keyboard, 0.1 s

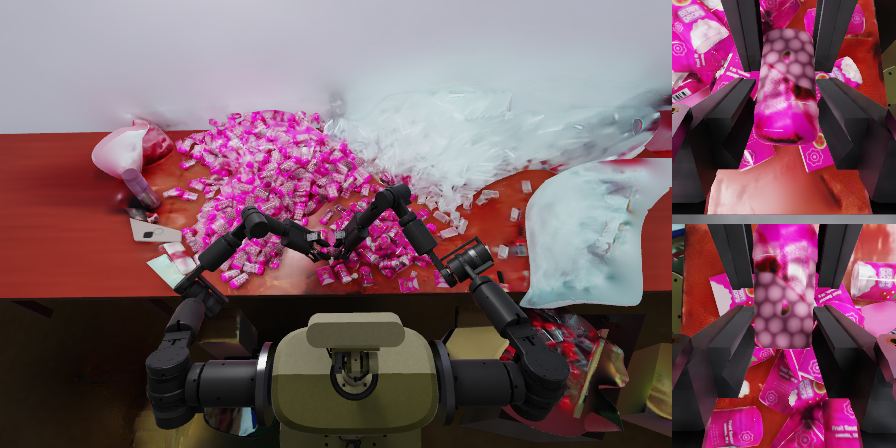R -22 1168 605, -42 91 -2, -4 1 100, 34. L -61 1165 604, 64 77 3, 5 0 -100, 36. Camera 1269, -2 85 53, 100 2 0

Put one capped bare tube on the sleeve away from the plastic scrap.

R> x11 L> x11
